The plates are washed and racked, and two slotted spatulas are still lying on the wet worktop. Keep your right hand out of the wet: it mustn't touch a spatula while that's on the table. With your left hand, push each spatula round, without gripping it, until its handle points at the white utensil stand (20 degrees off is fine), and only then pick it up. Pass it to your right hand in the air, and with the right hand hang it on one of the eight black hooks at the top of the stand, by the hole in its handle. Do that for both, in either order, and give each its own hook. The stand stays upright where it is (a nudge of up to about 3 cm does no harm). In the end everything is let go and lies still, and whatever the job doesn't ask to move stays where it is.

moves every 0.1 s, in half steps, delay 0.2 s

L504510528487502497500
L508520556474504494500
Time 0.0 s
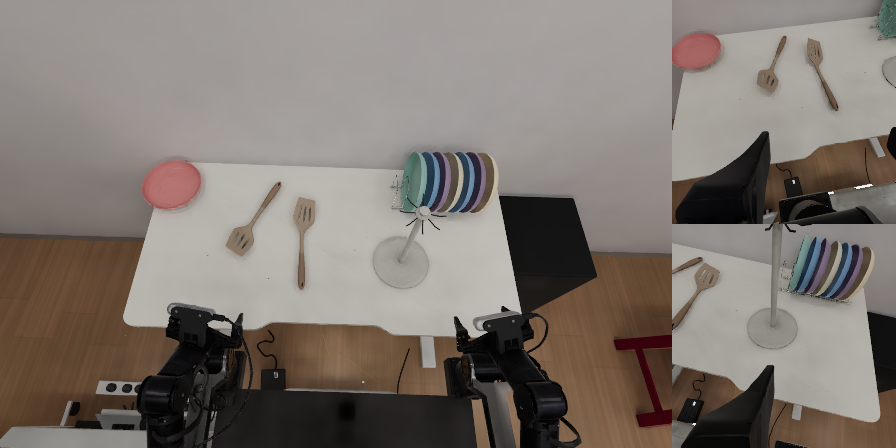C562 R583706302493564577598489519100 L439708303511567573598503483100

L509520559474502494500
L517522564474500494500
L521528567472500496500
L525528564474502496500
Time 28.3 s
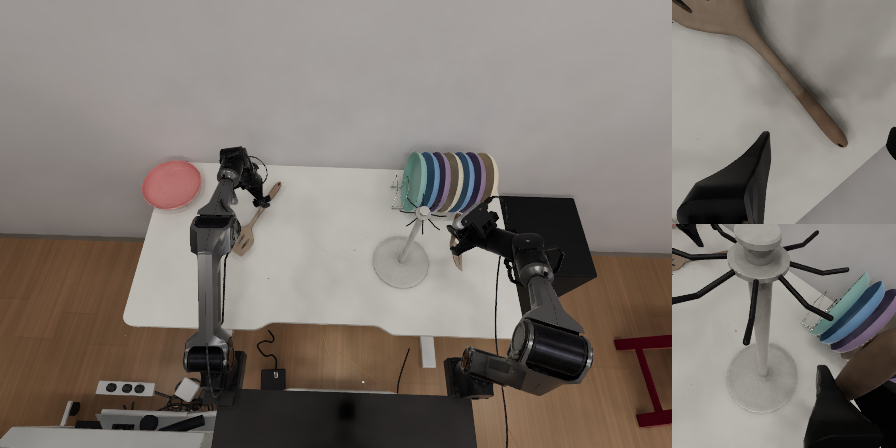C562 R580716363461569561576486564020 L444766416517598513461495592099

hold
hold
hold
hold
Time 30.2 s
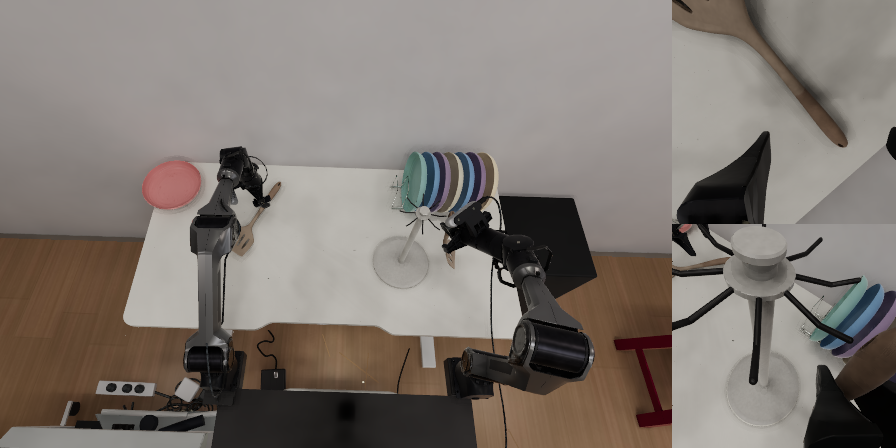C562 R576718365463567565580487559020 L444766416517598513461495592099

hold
hold
hold
hold
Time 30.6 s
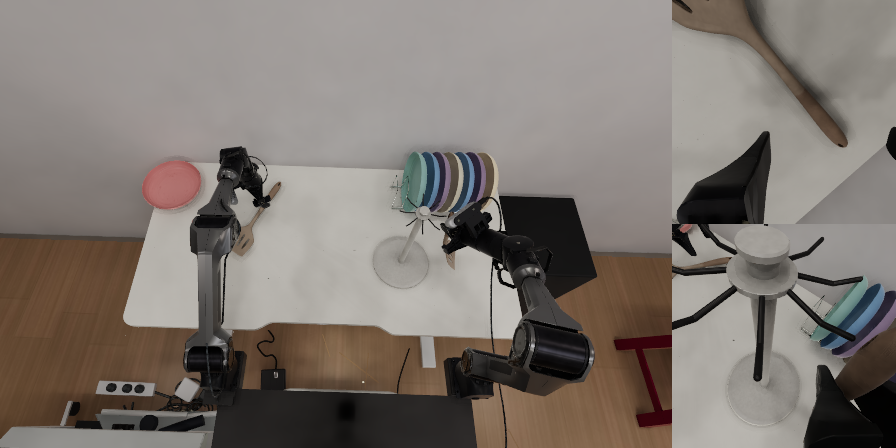C562 R576717365463566565580487559020 L444766416517598513461495592099

R500498498
R499496496499500496490
R497496497
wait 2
R500502502
R498502502
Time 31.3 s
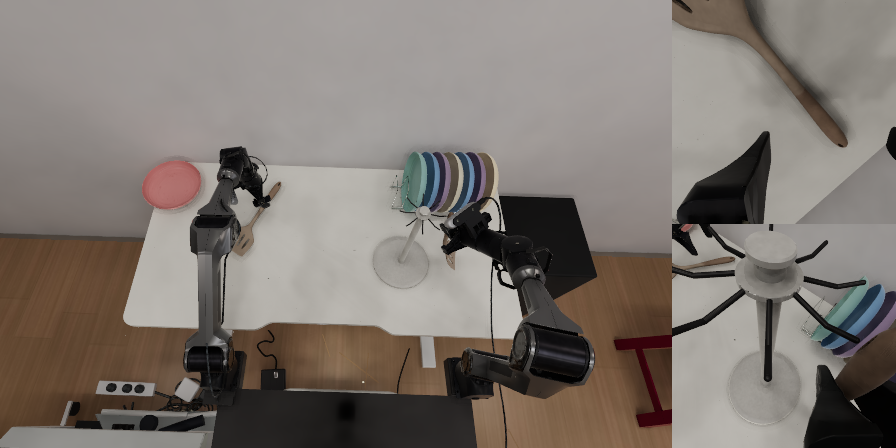C562 R576717364463567565579486559020 L444766416517598513461495592099

R497502503
R497502503
R496502501
R494502501
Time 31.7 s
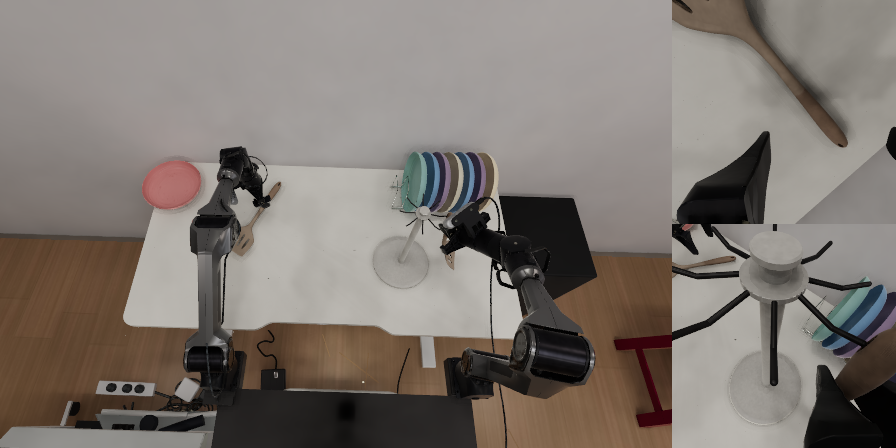C562 R575717364463567564579486560020 L444766416517598513461495592099

R494504501
R494504501
R492506502
R494506501
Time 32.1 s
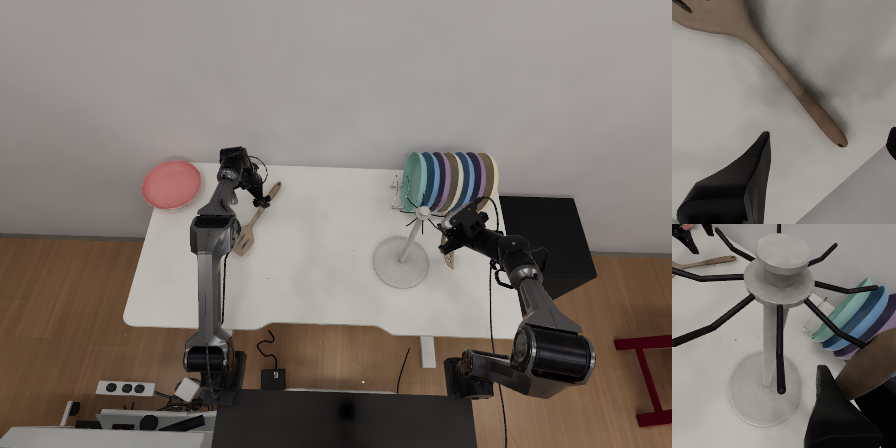C562 R574717365463567564579485560020 L444766416517598513461495592099

R496504501
hold
hold
hold
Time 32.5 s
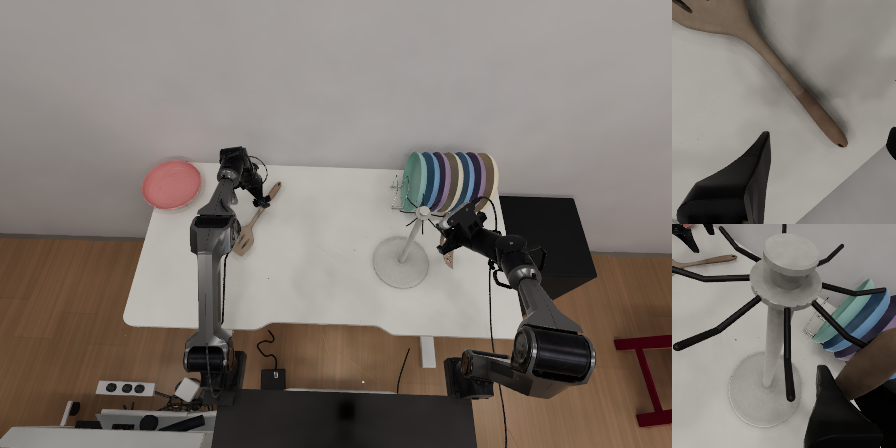C562 R573717365464567565579485560020 L444766416517598513461495592099

hold
hold
hold
hold
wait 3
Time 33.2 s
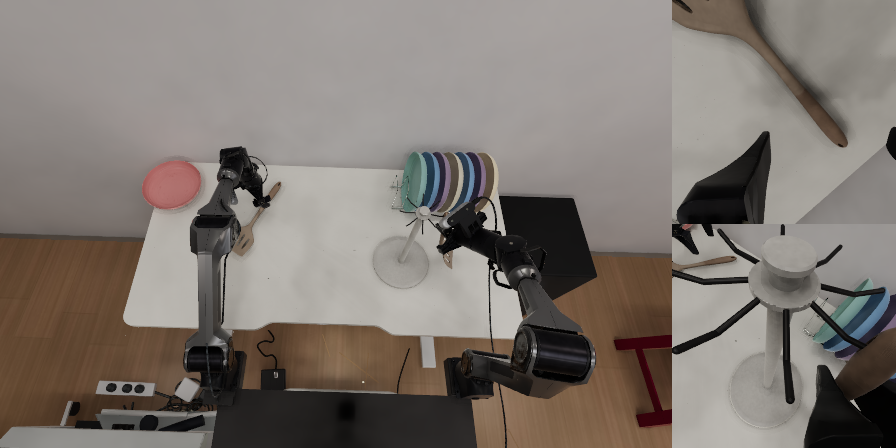C562 R573717365464567565579485560020 L444766416517598513461495592099

R496506501500498502490 L504530499498500500500
R494510501 L508560498494500501500
R494508501 L506552501
R492506502500496500490 L507560503
R490506502498496502490 L510562508498500502500
R492506502 L509542512
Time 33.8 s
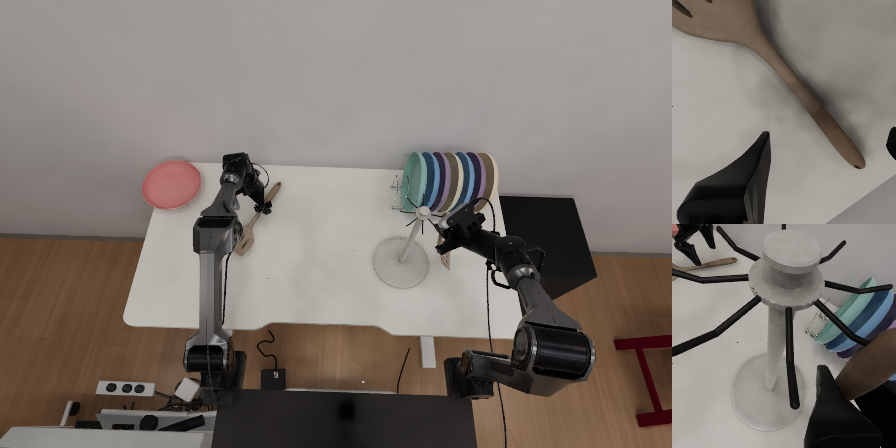C562 R572719365463567565579487559020 L445776413517598507460501592099

R488504501501498506490 L529530502502504502500
R484506502500498510490 L545518492504506501500
R480506501501496514490 L561508480504518501500
R478506501502496516490 L569502470504528501500
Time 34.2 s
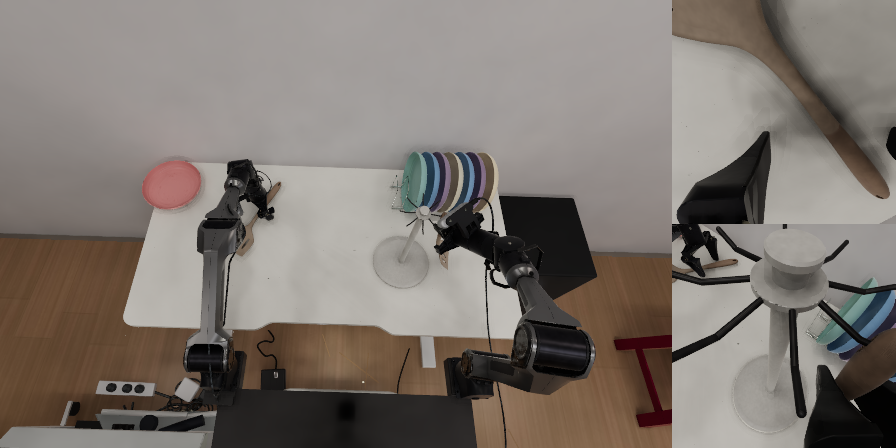C562 R571719366461565565580489559020 L448783412517598506461501592099

R482504500501496512490 L570500455502536502500
R487502499502496508490 L571502441502540502500
R491500498501496504526 L562502431502540500500
R491500496500494502526 L553502426502540500500
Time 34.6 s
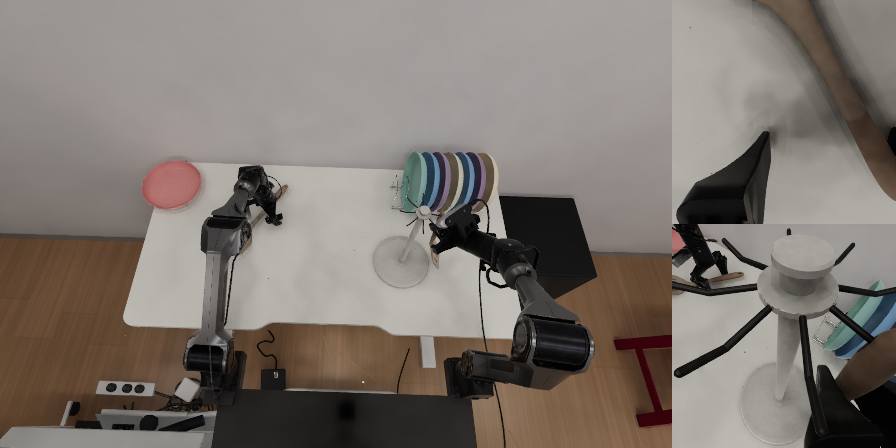C562 R569720366458563566580493559020 L456783406517599505474500596099

R504486481498494502523 L538502424502540500500
R514472464498494502506 L527502420502540500500
R526458451498496502505 L512502427500542500500
R528454444 L502502438500542502500
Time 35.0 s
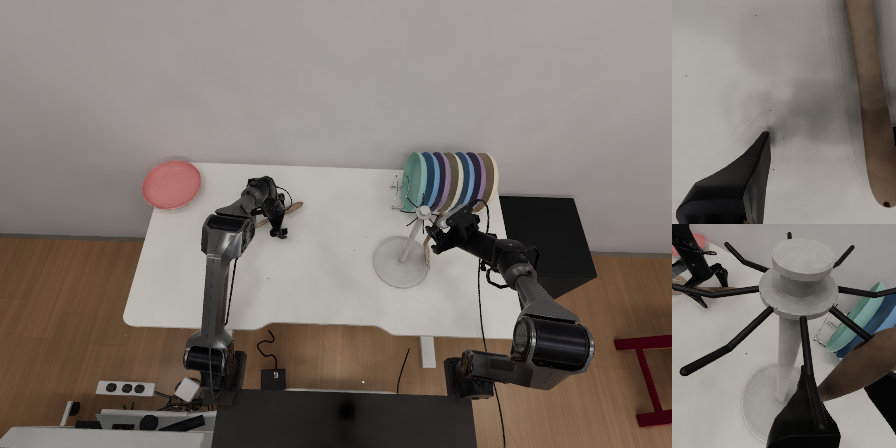C562 R571717364456562565580494560048 L462783391518598501497500600099

R513478438486504501500 L498500453502540502500
R495504433472510502500 L496502462502536500500
R481520435461516507500 L476498495501524506490
R472522439459518509500 L456492524503514514490
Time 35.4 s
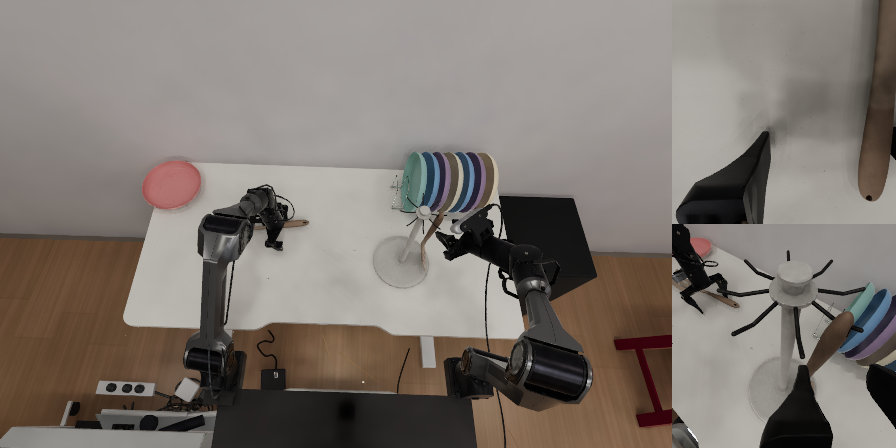C562 R573713355457566562582501557050 L461783384517598497517500599097

R465514446459522511500 L440488544504508520485
R462508451461522511500 L428488553505506521489
R476504468475516506500 L447490539504504516494
R479494478480516504500 L454492533503504514489
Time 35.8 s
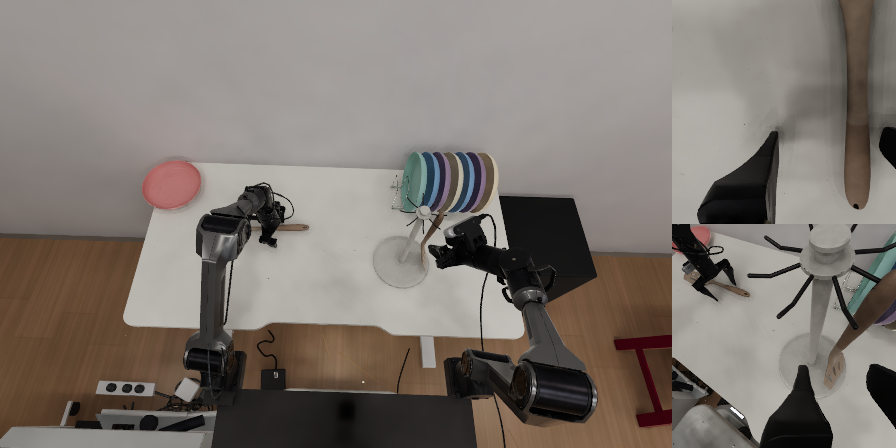C562 R567716347457575550586518547050 L454782389510599498521500598081

R476488485485514505500 L460492532503504514490
R473486488483514506500 L460492534503504514494
R481486490487510505500 L467492528503502512500
R482486492490508502500 L477494517502502508500
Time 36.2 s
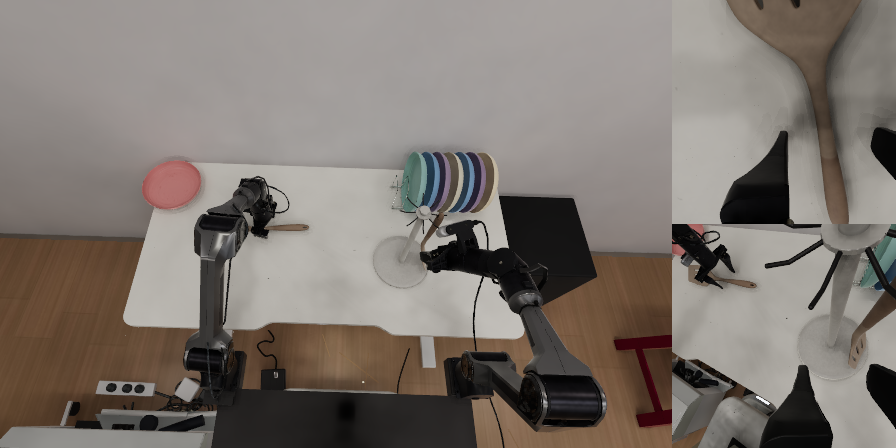C562 R562717343458579544589527536050 L448782393504600499523500597071

R482488494492508502500 L488496511
R483486496492508502500 L494498508
R487486499494508501500 L495498507
R490486500494508501500 L495498507
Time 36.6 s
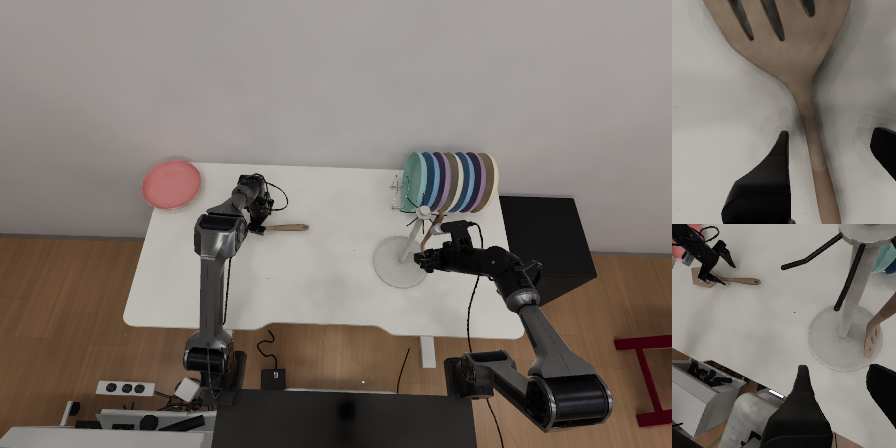C562 R558716341458581540590533529050 L446781395502600499523501597070

R487488499494506501500 L495496507
R487488499494506499500 L497498507
R494492499 L499498504
R500494502
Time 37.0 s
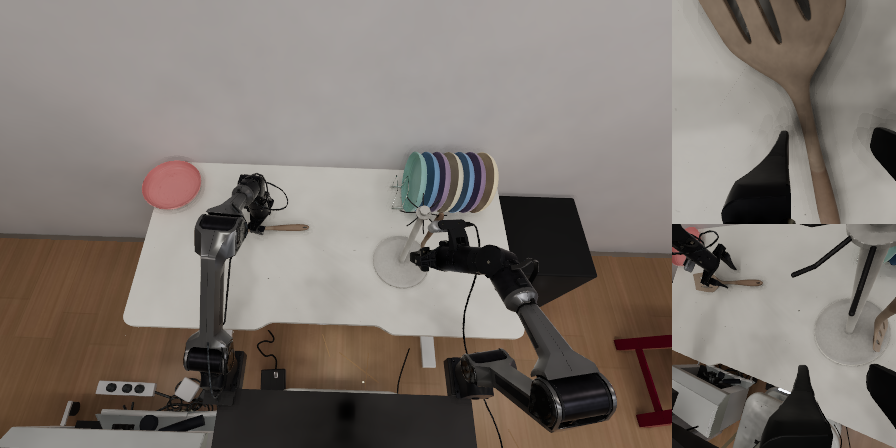C562 R555714340457582538590536523050 L445781396501600500523500597070

R503496503
R503496503
R503496503
R503498505
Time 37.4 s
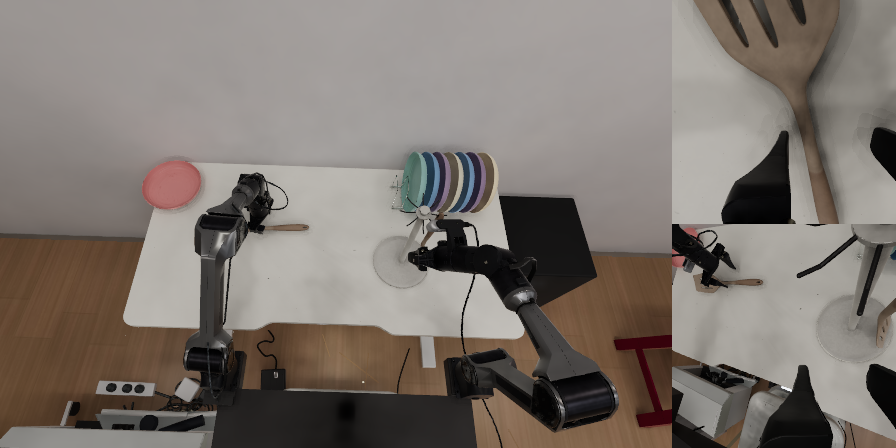C562 R555714340458583538591536522050 L445781396501600500523500597070

R503498503
hold
hold
hold
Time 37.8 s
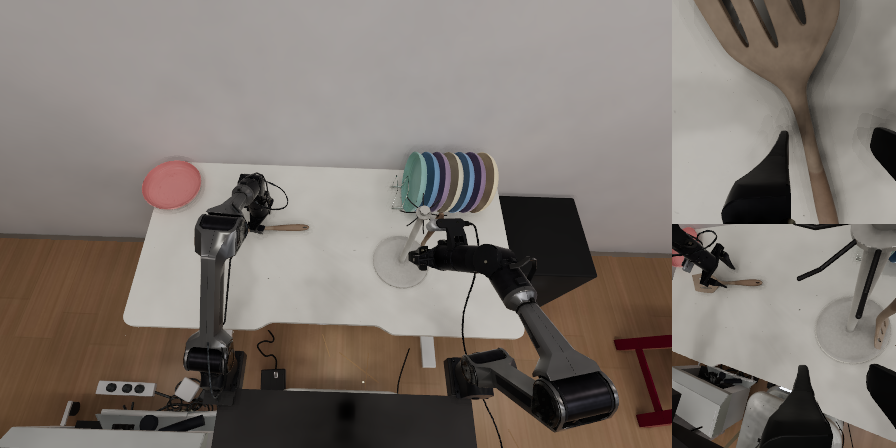C562 R556714341459583538591535523050 L445781396501600500523500597070

hold
L526504488502490500509
L552508478502482498509
L575510469502474498515
L590506471503474497510
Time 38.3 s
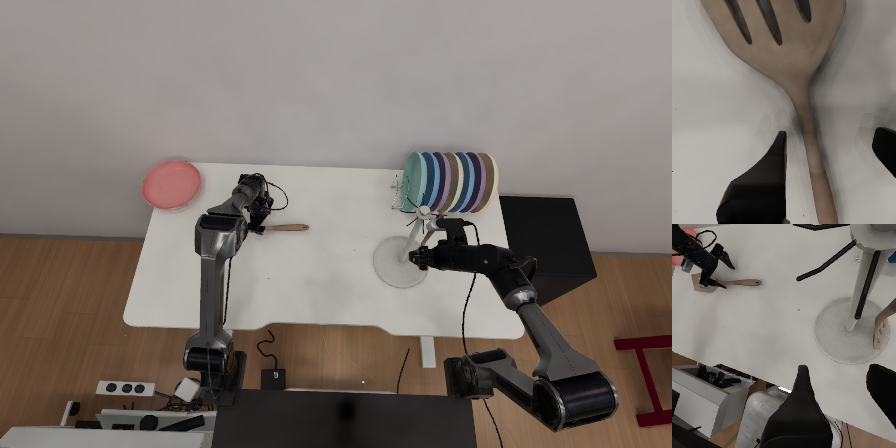C562 R556714341459583538591534523050 L448783393500600497517502599080

L592502473503474497514
L588502472504474499510
L566504458504482499508
L545504445504490499500
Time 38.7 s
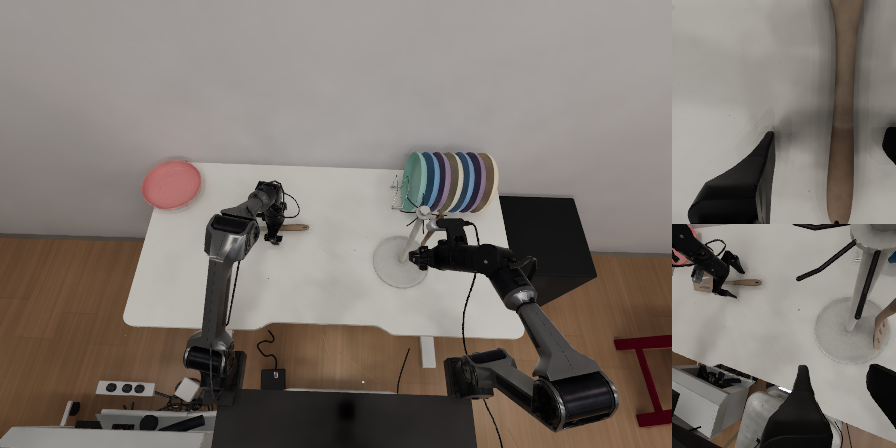C562 R556714341459583538591534523050 L461784389501600499504501600096

L518504445502510500500
L501502451502524500500
L493502461500532500500
L492502465500534500500
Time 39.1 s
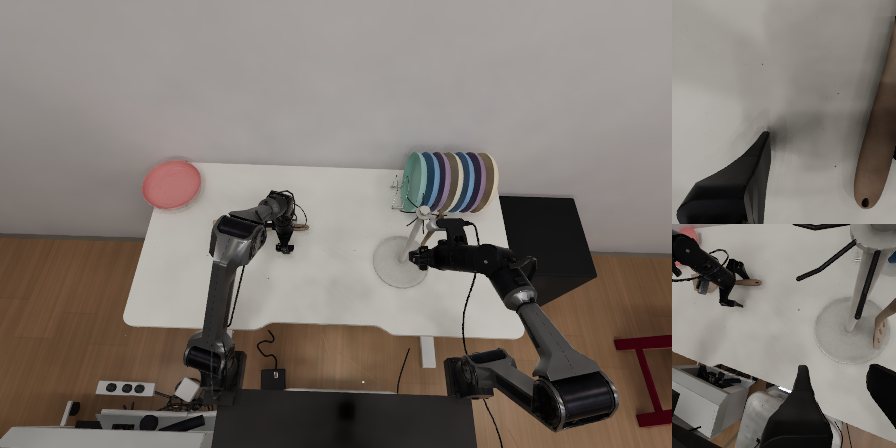C562 R556714341459583538591534523050 L465784381501600501505499600099

L472498496500522500490
L453494521500512500490
L460494521500506500495
L457492526500504500490
